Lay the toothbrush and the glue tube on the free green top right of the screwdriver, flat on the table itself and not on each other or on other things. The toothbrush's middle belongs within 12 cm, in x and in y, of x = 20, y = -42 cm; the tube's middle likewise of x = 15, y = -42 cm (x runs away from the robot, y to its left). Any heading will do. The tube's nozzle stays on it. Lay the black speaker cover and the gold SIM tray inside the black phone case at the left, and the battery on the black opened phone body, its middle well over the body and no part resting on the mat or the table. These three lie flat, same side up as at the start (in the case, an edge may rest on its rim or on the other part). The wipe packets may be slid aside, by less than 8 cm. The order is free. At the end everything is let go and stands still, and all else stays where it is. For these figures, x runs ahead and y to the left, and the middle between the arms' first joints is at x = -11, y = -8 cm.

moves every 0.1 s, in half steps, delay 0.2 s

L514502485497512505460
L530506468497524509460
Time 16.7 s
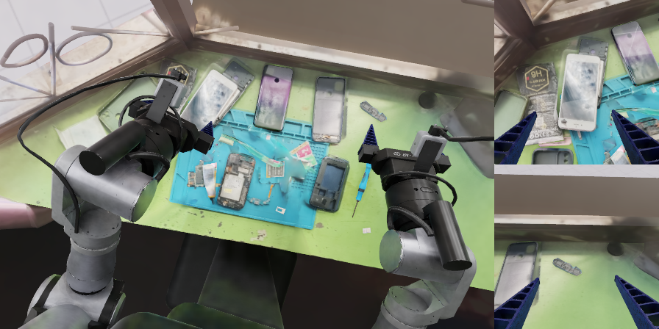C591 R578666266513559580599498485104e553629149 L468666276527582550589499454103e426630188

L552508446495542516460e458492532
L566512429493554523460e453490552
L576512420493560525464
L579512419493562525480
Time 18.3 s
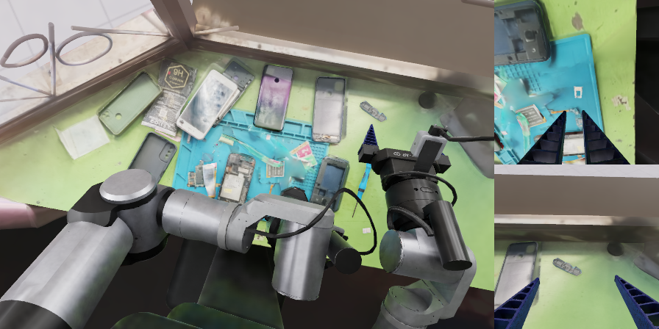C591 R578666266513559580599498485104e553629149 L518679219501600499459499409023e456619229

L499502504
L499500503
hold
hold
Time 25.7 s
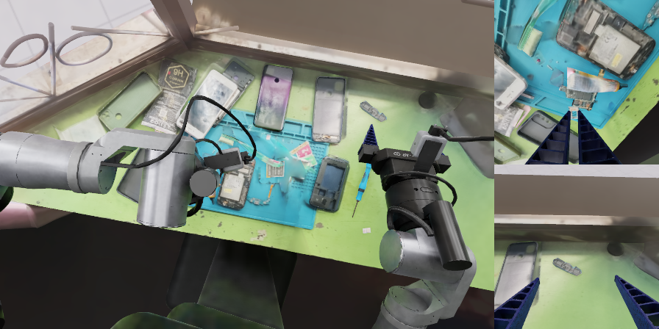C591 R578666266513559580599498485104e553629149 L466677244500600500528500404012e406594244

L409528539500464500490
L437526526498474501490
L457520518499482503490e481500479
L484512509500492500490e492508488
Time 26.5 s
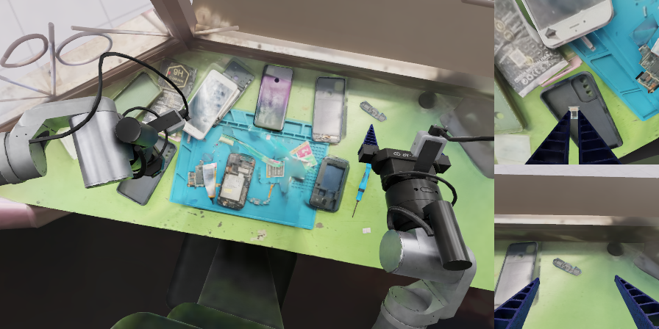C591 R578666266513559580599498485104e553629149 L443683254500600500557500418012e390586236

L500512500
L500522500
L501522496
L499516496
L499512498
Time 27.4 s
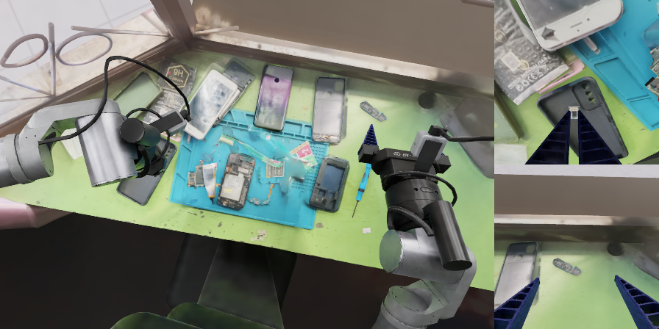C591 R578666266513559580599498485104e553629149 L443687255500600500557500418012e391589235

hold
L501500497500500500514
L501500497500500500511
L501500497500500500508
L503502495
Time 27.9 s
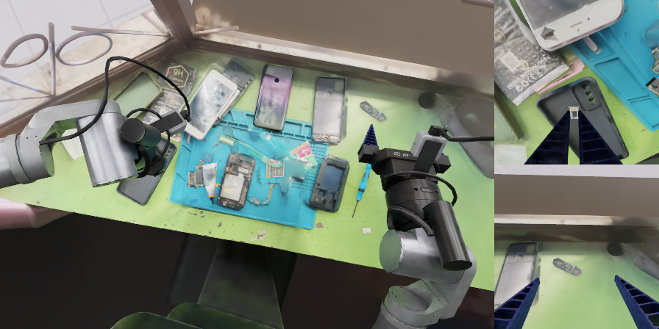C591 R578666266513559580599498485104e553629149 L443687255500600501557501418021e391589235

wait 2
L499482498
L499462498
L476438516503490501500
L455426529503480501500
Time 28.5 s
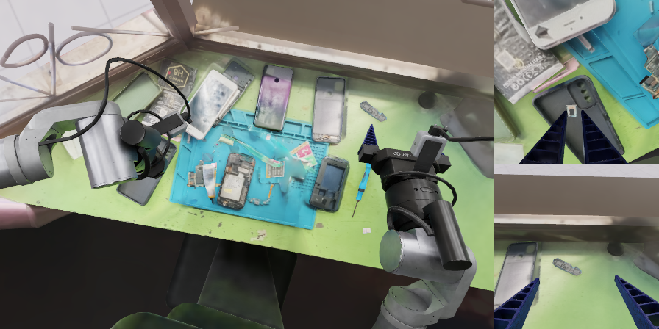C591 R578666266513559580599498485104e553629149 L443685253500600499557499418021e389585235

L430446537503468501500
L420470538503460501500
L428484531503468501500
L450488526503478501500
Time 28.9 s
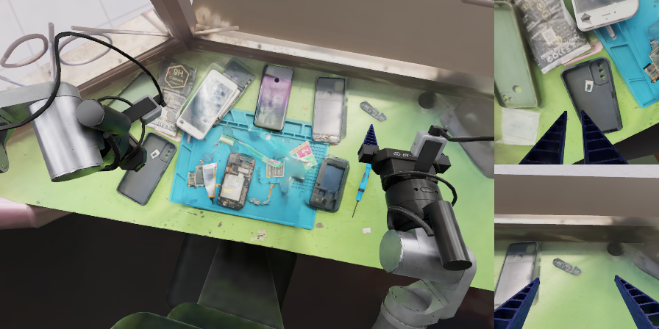C591 R578666266513559580599498485104e553629149 L432674258501600499573499432021e384575233

L475492514503490501500
L488496510
L495496506
L495496506
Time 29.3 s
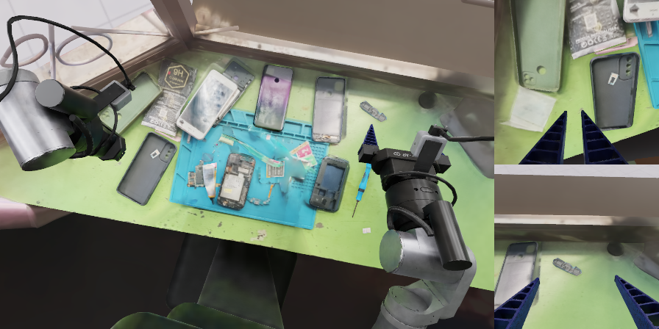C591 R578666266513559580599498485104e553629149 L426673260501600500579499439021e381569231

L496496508
L498498507
L497498505
L497498503
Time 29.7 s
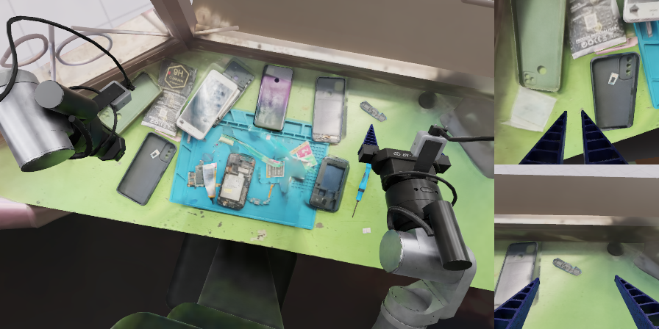C591 R578666266513559580599498485104e553629149 L426673260501600500579499439021e381569230

hold
hold
hold
hold
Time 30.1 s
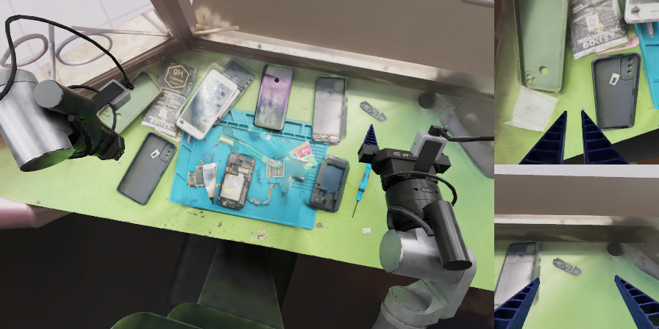C591 R578666266513559580599498485104e555628150 L425672261500600500579500439021e381569230

R496510508486480494460
R492520515471460488460
R497520524466452484460e618470570
R493522523466452485462e605462582
R494522523464450484474
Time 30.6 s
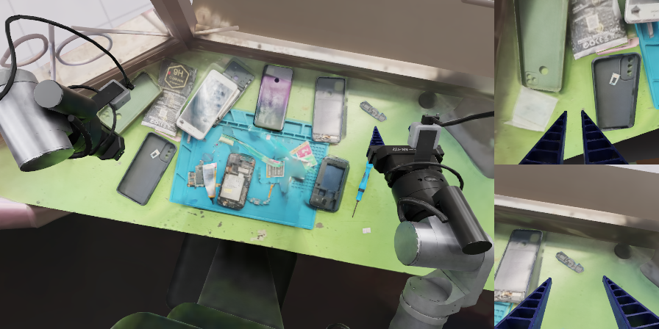C591 R577669269500571571599491509059e566625158 L425672261500600500579500439021e381569230

R494524521464452484489
R496522522464452484500
R494524521464452486500
R496522522464452486500
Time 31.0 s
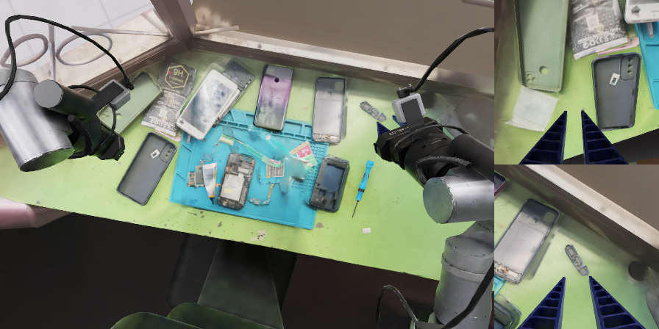C591 R575673272488585551590487542034e579618175 L425672261500600500579500439021e381569230

R498524520464452484500
R495522518466456485500
R493520517467458487500
R499512509479478492500
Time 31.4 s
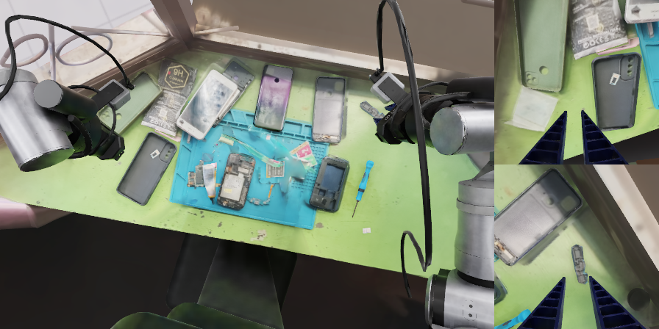C591 R574679277485597519565495576034e579606199 L425672261500600500579500439021e381569230

R501502502493496498500
R503504497
hold
hold
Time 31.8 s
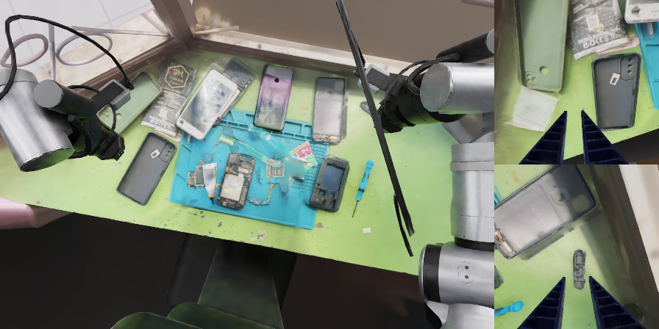C591 R573680278487599509556500583034e574599210 L425672261500600500579500439021e381569230

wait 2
R504518501500504500500
R509536503500508500500
R504534501
R500524500
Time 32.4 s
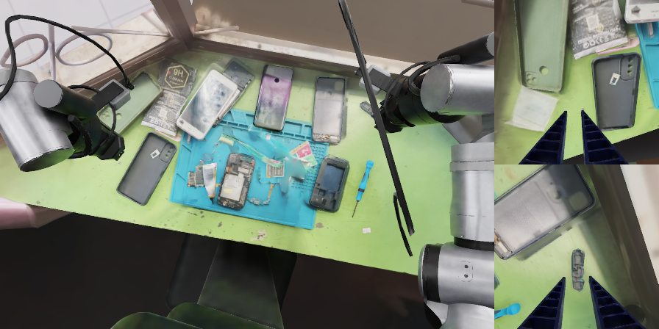C591 R574683278487599510558500581034e573599210 L425672261500600500579500439021e381569230

R498516501
R498512501
R500506500
hold
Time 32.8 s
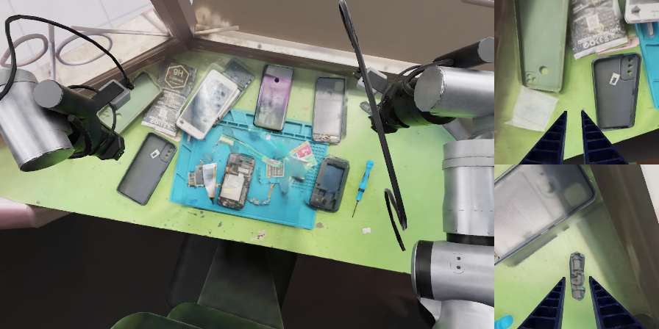C591 R575687278487599510559500580034e571598211 L425672261500600500579500439021e381569230

hold
hold
R498502501499498498492
R498504501500498500492
R497504499500500500480
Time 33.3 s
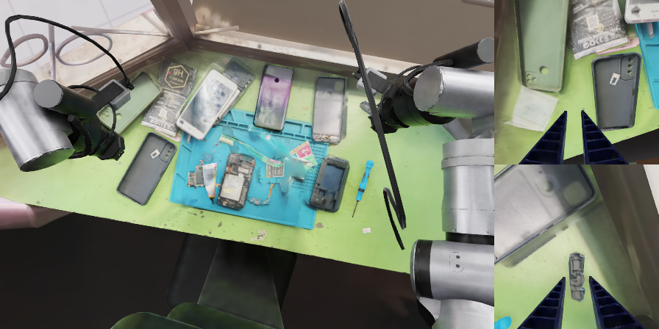C591 R575688278487599510559500580032e571598212 L425672261500600500579500439021e381569230

R499502498500502500483
R499502498500500500490
R501502497500500500492
R501502497500500500492
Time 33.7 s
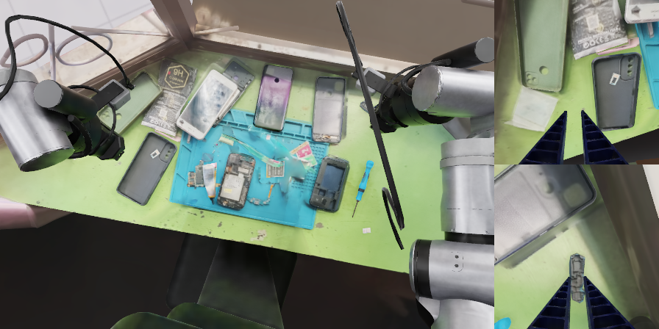C591 R575688279487599510559500581019e570598212 L425672261500600500579500439021e381569230

R499502498498500501491
R499480498
R499458496
R476440476
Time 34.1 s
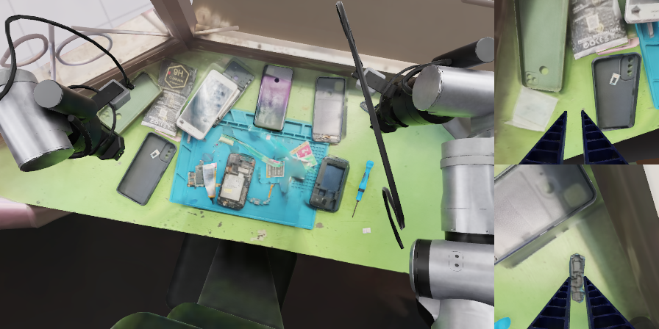C591 R574687278487599508559501581019e572599210 L425672261500600500579500439021e381569230

R450436453
R427462426e548542424
R417484417e538538425
R411502402
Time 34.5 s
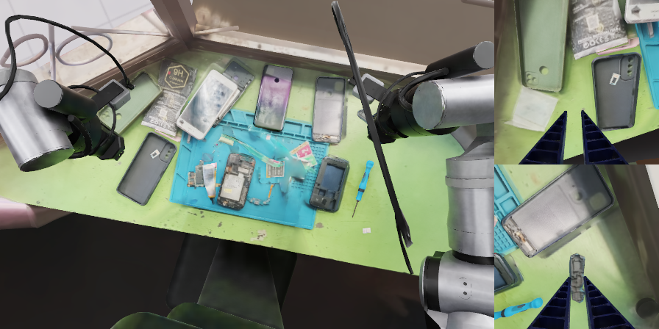C591 R566676269487599509561501579019e577605201 L425672261500600500579500439021e381569230

R408498405
R409498405
R409498405e507518456
R408500405e508512464
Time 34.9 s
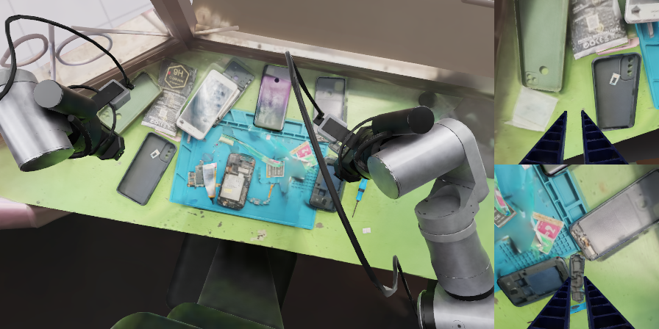C591 R550677251487599509560501580019e581612189 L425672261500600500579500439021e381569230

R412502406
R418514410
R422524418e487516479
R446524439e500504492
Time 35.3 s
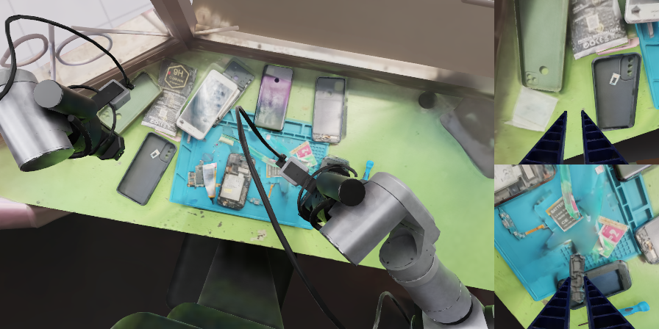C591 R531678230487599509560500580019e580616181 L425672261500600500579500439021e381569230

R467520462
R486510488
R492502494
R499498503
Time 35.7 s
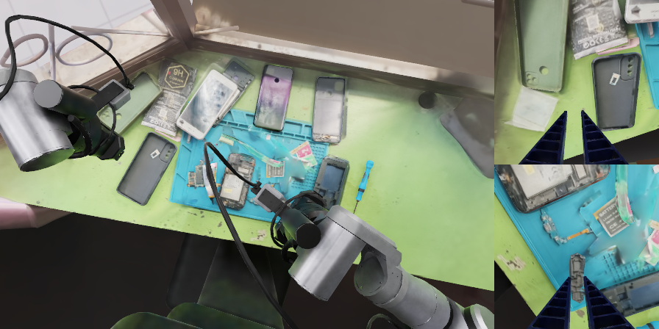C591 R523682221487599509559501581019e578618178 L425672261500600500579500439021e381569230

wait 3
R499510503
R499522503
R502522499
R501516497e512490511
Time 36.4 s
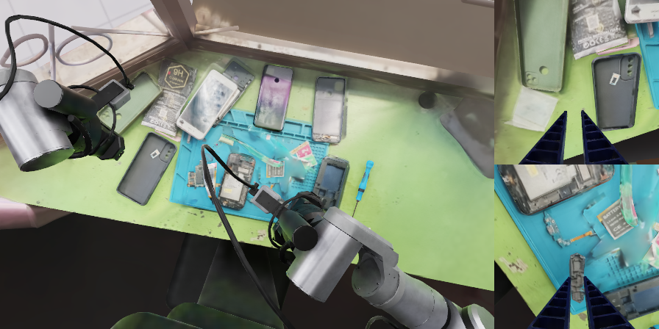C591 R522684222487599510559500581019e578618178 L425672261500600500579500439021e381569230

R501512497e513488515
R506512500
R504508499499500498514
R504504499499500498510
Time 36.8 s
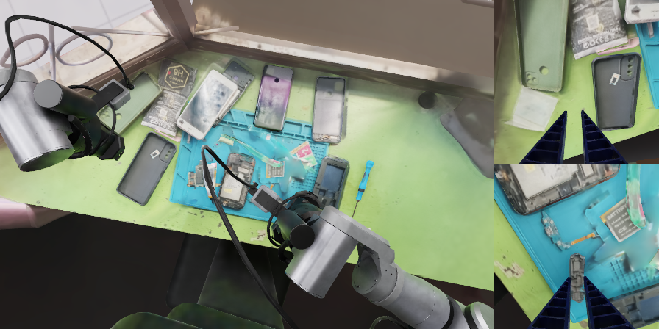C591 R522686221486599509559500581019e579617179 L425672261500600500579500439021e381569230

R503502501500500500507
hold
hold
hold
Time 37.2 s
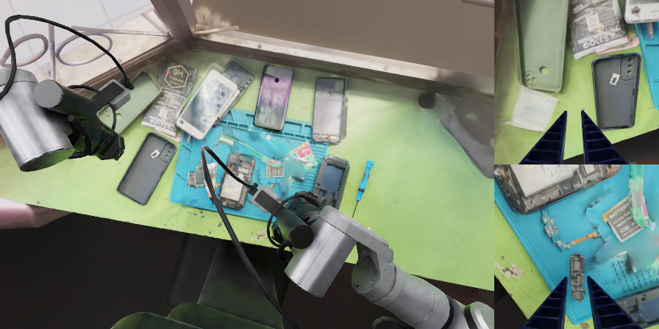C591 R522687221486599509559500581029e579617179 L425672261500600500579500439021e381569230

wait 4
R498476501
R497454503
R475444539499500496500
R456446573496498493500e451474612
R437464601495498491500e428460633
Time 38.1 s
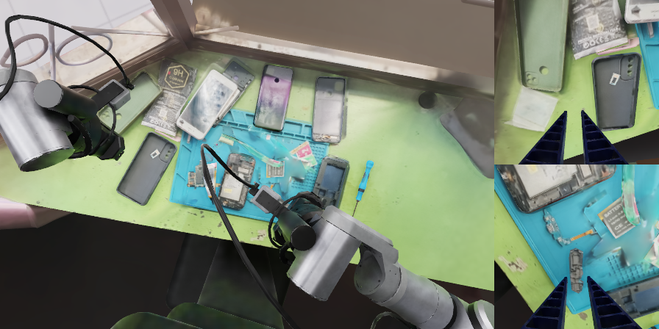C591 R521680223489599507559501581029e576615186 L425672261500600500579500439021e381569230

R438488611495496485500
R438498603494496487500
R444498597492498488500
R460498573493500492500e427438569
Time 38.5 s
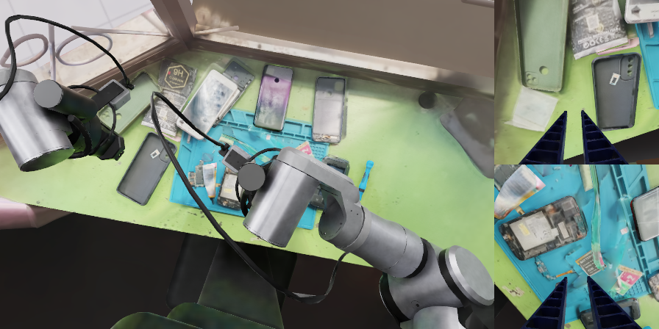C591 R510676242494600504557500582029e563609205 L425672261500600500579500439021e381569230

R471498549496502495500e451442551
R496500526500500494500
R495500506
R499502498
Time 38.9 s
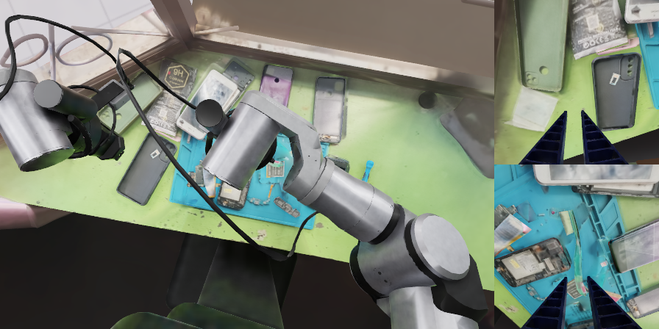C591 R502675255499600500557500582029e549600217 L425672261500600500579500439021e381569230

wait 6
R512512492
R524524484500498500500
R533534479500496500500
R533538479e540500494
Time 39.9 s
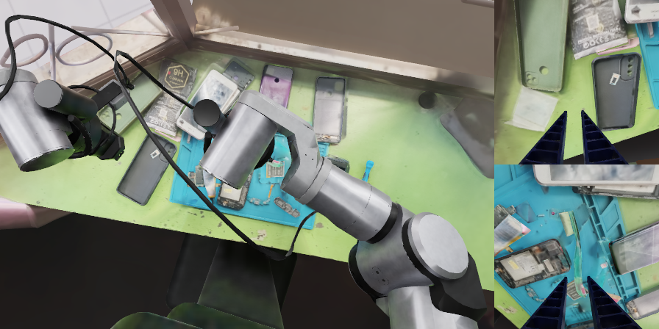C591 R503677254499600500556500583029e550600217 L425672261500600500579500439021e381569230

R521536487e525492500
R512528498
R502520499
R502514499
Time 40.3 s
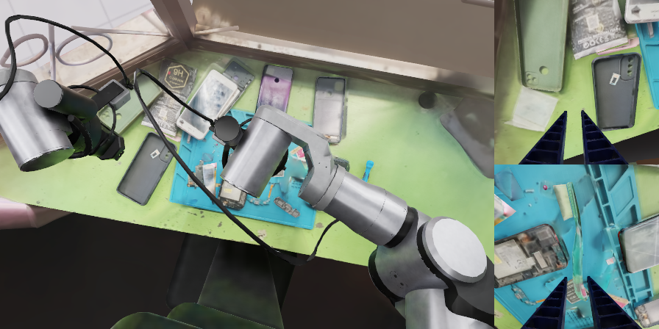C591 R508684251499600500554500584029e555601215 L425672261500600500579500439021e381569230

R502508499
hold
hold
hold
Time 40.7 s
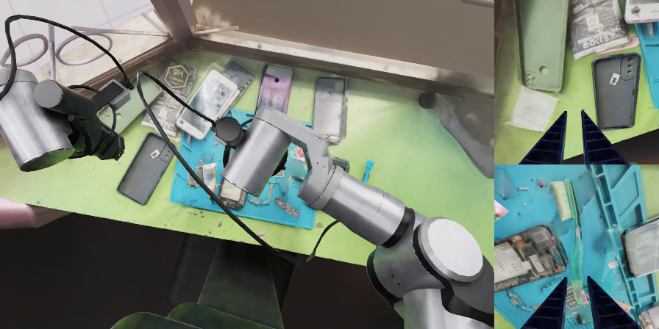C591 R508686251499600500555500584029e555601215 L425672261500600500579500439021e381569230

R500500500500498500478
R500500500500498500478
R500500500500500500488
R500500500500500500494
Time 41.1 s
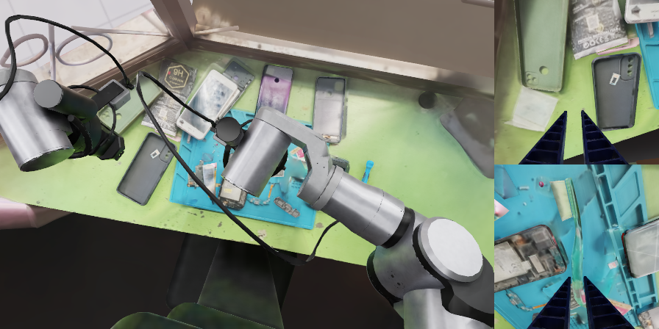C591 R508686251499600500554500584017e555601215 L425672261500600500579500439021e381569230

R500500500500500500495
R500500500500500500495
R502478499
R504456499
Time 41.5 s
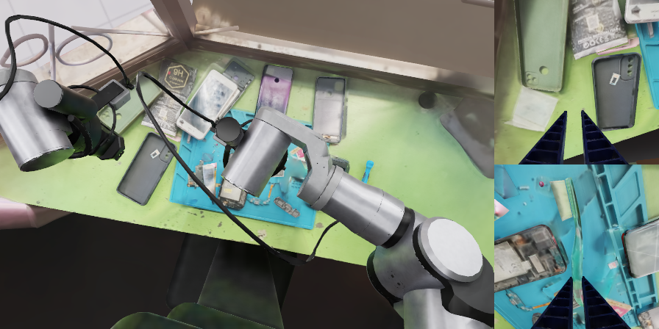C591 R508686251499600500554500584014e556601215 L425672261500600500579500439021e381569230

R541448489502514499490
R576452476502528499490
R605472461500534500490e608484464
R610488457501538502490e610484451
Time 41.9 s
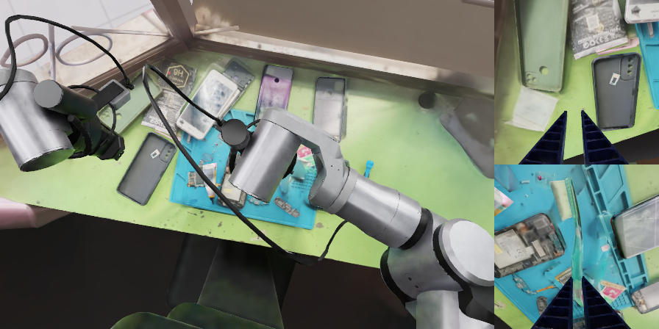C591 R514679249500600500560499580014e562599214 L425672261500600500579500439021e381569230

R622498454500538500490
R617500453499538503490
R618498455501540502490
R620498454500542500490
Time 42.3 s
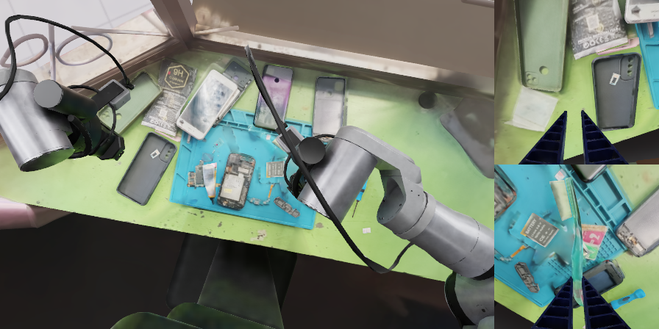C591 R541677239500600500582500558014e586596201 L425672261500600500579500439021e381569230

R618498455500540500490
R618498457500540500490
R620500456500542500490
R620502456500542500490
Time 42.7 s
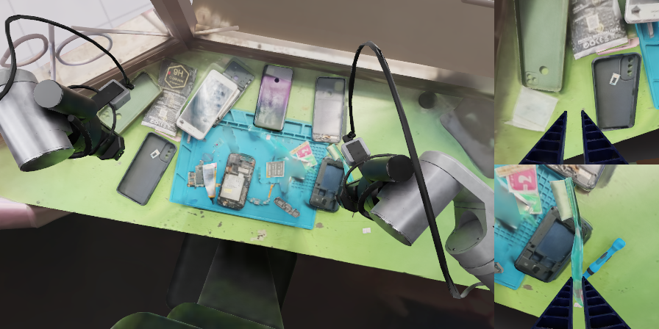C591 R566677230500600500595500531014e601591185 L425672261500600500579500439021e381569230

R613512459500540500490
R606522463500538500490
R575522472500526500490e507498456
R553518481499518498490e502506472
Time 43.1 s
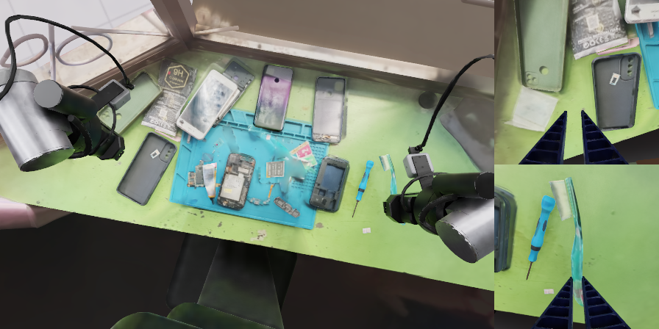C591 R588679222499600500600501503014e608585172 L425672261500600500579500439021e381569230

R521510493500510500490
R508502500
hold
hold
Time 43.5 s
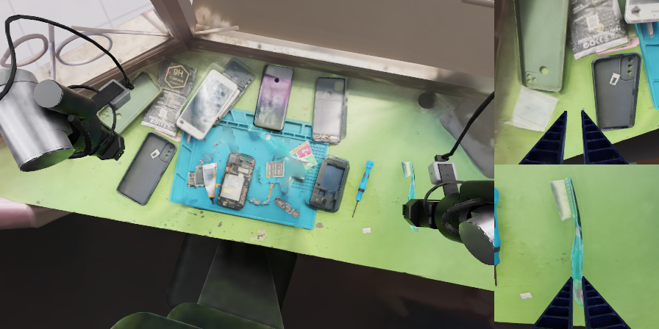C591 R594682220500600500600500495014e609585167 L425672261500600500579500439021e381569230

hold
R501510502
R500522500
R499522498
R501516496
R499512498
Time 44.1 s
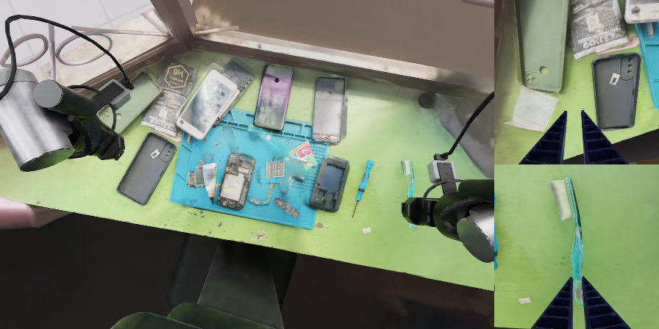C591 R594684220500600501600500495014e608586167 L425672261500600500579500439021e381569230

R499512498
R499508498500498500519
R499504498500498500519
R499502498500500500515
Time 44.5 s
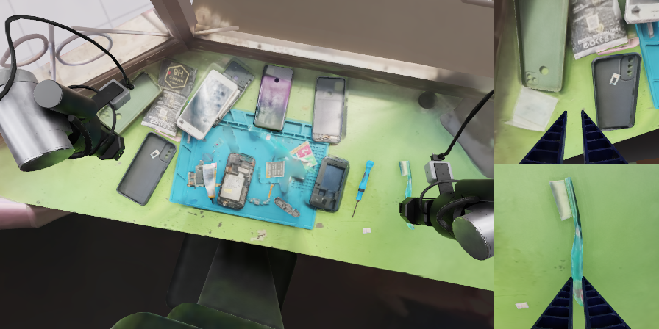C591 R595686220500600501600500495016e608587167 L425672261500600500579500439021e381569230

hold
hold
hold
hold
